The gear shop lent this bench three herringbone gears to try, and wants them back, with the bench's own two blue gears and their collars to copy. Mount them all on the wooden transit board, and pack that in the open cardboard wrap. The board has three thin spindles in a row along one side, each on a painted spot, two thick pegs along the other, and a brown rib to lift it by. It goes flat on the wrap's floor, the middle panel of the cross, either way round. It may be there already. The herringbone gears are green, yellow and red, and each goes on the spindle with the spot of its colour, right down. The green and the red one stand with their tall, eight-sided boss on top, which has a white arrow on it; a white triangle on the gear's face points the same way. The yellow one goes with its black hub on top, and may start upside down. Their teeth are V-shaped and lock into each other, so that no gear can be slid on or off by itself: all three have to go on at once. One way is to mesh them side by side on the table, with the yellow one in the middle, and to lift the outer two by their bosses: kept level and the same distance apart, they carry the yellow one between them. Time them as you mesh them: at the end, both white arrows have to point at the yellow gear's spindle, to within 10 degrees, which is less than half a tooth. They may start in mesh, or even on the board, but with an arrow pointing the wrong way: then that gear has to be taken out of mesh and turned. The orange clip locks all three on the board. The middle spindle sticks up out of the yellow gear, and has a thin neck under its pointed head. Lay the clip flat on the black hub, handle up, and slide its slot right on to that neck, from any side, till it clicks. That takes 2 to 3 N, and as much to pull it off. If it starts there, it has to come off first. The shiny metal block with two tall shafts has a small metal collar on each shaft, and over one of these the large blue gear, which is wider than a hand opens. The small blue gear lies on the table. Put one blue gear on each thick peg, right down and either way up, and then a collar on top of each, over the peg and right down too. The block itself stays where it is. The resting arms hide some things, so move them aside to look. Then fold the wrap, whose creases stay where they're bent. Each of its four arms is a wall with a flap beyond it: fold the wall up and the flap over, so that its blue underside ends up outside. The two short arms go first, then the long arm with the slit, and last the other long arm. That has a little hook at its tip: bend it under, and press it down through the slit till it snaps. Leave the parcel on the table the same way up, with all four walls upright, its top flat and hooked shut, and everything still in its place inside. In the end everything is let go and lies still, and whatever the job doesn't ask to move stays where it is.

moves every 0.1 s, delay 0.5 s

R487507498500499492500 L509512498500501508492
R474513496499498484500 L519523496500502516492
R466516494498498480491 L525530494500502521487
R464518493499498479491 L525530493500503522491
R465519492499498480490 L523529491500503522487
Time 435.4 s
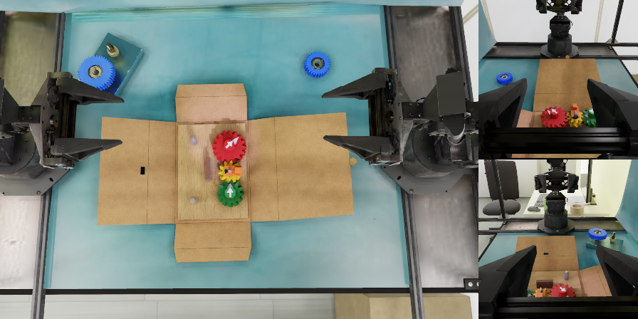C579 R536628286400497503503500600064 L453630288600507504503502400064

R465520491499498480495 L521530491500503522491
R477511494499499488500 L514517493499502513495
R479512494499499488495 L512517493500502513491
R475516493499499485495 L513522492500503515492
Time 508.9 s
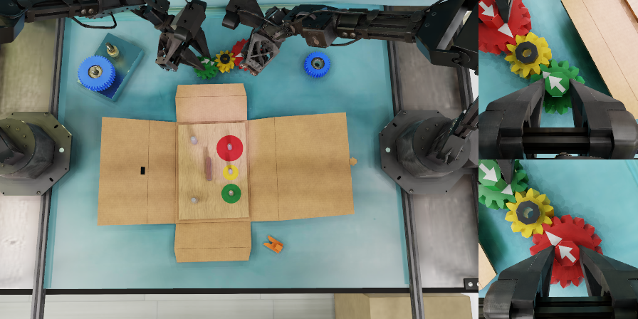C579 R504695349457588520544501590024 L485691341557577473457500410024

R492461497501499504490 L509458506502499495490
R491460496501499504490 L509458504502499495490
R490460491501497504490 L509458500502497495490
R489461486501494505490 L509459494503495495490
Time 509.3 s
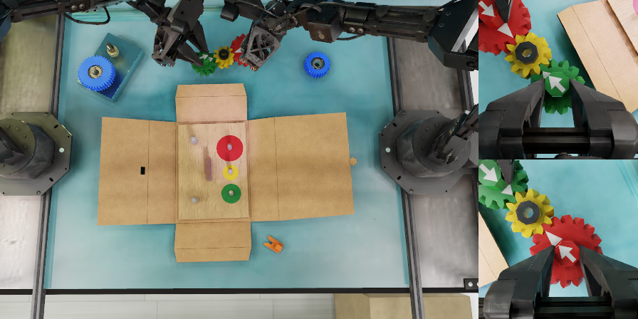C579 R504687349457588519544502590024 L484684340557577473457500410024

R489466479501489505490 L510465485503491496490
R488472473501486505490 L509471479503488496490
R488480469500485504490 L508479474503486496490
R487484465500484504490 L508486473503485497490
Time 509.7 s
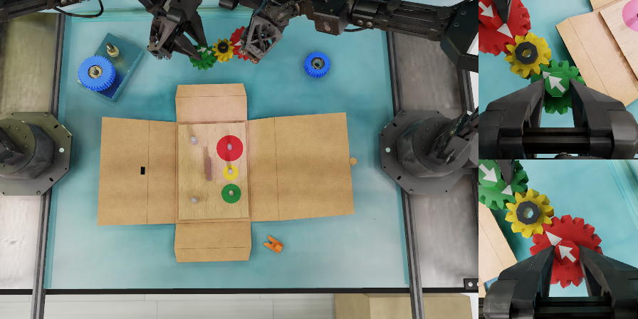C579 R503678348457588519543502590024 L484675339557578473458499409024

R487489463499483504490 L508489473503485497490
R489490461499483504490 L507491474503485497490
R490492461498483503490 L506493477503484497490
R491492462499484503490 L507493478503484497490
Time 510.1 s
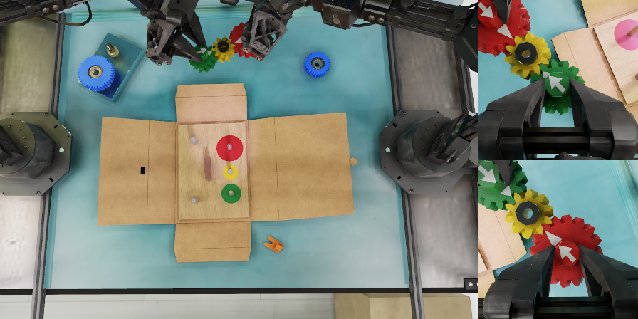C579 R503671345454588515534502594024 L485667334559578480468501405024

R492493462498484503490 L507494479504484498490
R492493462499484503490 L507494480504485498490
R493494462498484502490 L508493480505486497490
R494494463498484502490 L509493480505486497490
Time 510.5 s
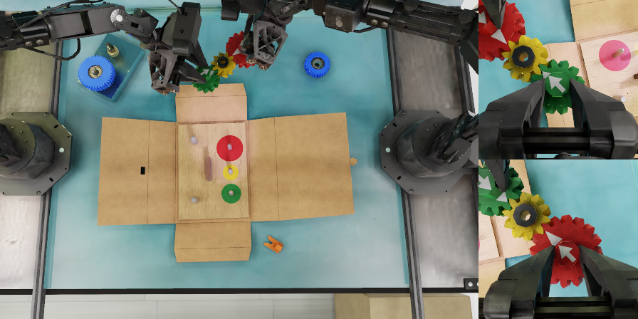C579 R502669337451587506516502599024 L487666321561578491484501401023

R494497462498483501490 L510496480505486498490
R494499463498484501490 L509500480505487499490
R494500463498484501490 L510499480506488499490
R495502464498484500490 L511499480506488499490
